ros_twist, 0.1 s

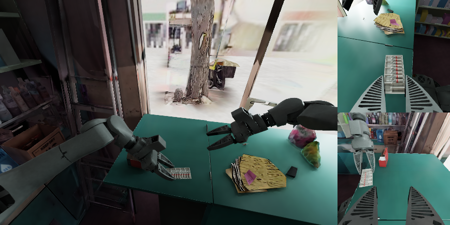R 541 -170 172, 16 77 -62, 98 -19 2, 85. L 432 15 80, 2 -63 -77, -100 -5 2, 54. Base. Camera 59 25 644, 84 1 -54, 1 -100 0

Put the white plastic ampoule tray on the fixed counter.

right_twist: {linear: {x: -0.010, y: 0.048, z: -0.068}, angular: {x: 0.00, y: 0.04, z: 0.04}}
right_gripper: {position: 0.085}
left_twist: {linear: {x: 0.149, y: -0.102, z: 0.008}, angular: {x: -0.01, y: 0.08, z: -0.33}}
left_gripper: {position: 0.049}
cmd_vel: {linear: {x: 0.000, y: 0.000}, angular: {z: 0.00}}
